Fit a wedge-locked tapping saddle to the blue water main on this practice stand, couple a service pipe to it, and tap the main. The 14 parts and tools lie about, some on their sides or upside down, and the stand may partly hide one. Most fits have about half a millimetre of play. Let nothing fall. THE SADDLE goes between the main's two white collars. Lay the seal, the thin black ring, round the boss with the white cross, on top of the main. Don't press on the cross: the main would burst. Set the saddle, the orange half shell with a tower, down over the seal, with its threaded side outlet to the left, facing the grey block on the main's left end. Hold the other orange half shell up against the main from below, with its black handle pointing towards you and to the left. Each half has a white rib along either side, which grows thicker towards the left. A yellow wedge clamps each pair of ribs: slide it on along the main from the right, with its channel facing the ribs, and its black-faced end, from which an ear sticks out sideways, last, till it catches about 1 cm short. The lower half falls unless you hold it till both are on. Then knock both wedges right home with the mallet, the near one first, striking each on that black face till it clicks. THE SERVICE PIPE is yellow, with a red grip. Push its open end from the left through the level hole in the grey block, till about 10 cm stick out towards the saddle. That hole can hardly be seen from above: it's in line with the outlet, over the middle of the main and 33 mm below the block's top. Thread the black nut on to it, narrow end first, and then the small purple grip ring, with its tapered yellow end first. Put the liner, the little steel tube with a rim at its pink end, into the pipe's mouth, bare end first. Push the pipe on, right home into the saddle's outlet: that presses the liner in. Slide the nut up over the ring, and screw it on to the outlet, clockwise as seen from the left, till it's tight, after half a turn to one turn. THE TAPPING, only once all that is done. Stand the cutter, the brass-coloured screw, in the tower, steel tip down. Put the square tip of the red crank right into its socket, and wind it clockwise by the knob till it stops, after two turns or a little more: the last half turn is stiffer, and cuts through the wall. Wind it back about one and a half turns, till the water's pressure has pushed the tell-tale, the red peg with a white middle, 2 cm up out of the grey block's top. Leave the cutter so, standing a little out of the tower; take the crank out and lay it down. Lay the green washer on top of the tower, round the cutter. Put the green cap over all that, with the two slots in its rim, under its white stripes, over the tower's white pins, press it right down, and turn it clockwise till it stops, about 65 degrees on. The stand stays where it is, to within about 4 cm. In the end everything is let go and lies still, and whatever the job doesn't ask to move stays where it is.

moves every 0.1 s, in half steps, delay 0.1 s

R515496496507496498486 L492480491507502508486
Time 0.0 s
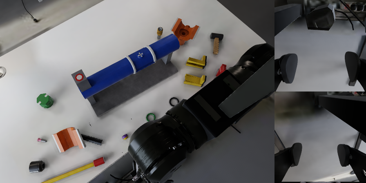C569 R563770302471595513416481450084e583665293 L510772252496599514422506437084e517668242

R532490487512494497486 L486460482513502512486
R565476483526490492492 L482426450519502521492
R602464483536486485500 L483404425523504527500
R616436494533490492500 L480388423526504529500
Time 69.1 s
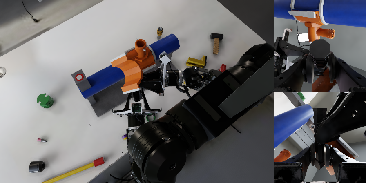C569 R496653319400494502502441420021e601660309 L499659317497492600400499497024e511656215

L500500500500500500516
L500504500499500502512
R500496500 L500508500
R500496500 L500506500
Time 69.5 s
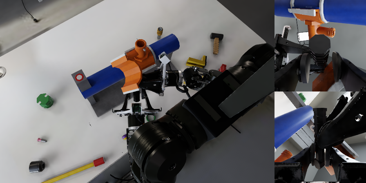C569 R496654319400495502501440420021e601660309 L499658317498490599400499498038e511655215

R500496500
hold
L500508483497500500500
L501514466496500499500
R500500500 L504516448496504502506
R502502501500500497490 L508514442502506504506
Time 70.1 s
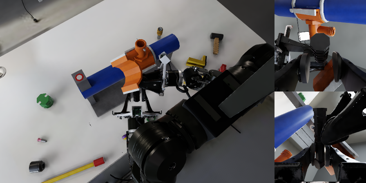C569 R496654319400495502501441420021e601660309 L500659314499490599400498498039e511654213

R521512515497504500490 L519508467513512509500
R539518531496510505490 L528502496522516514500
R571526555491518513490 L538498526530518517500
R593528566487520521490 L545498543533518519500
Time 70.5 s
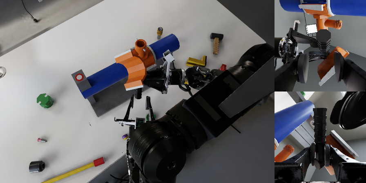C569 R500653323401487506503440420021e604658309 L504659309509478597401489507043e509652211

R594522564486518522490 L552504551530516517500
R584514555486516522490 L554508552527512515500
R563504539491512518490 L543512546521508513500
R546502529492510514490e523480512 L529514541516506512500
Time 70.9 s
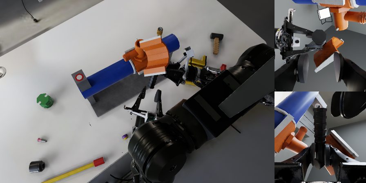C569 R517653335407468519508434425021e614652307 L516661318525462589405474515043e509661223

R525502516496506509490e518482523 L517512535511504508500
R512502504 L513508529510504507500
L507502518508502503500
L501500508
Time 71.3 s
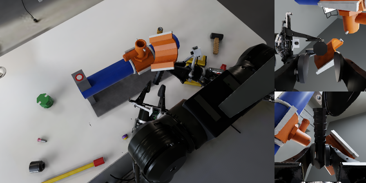C569 R521652337409464522508433426021e617650309 L519663323530458586407468516043e510664229

hold
hold
hold
L506490512
L512482524501502498500
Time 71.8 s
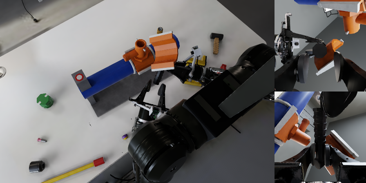C569 R521653337409465522508433426021e617650309 L519663324529457586407468516043e510665231

L515474536
L516472542
L514476538
L510482530500500500500
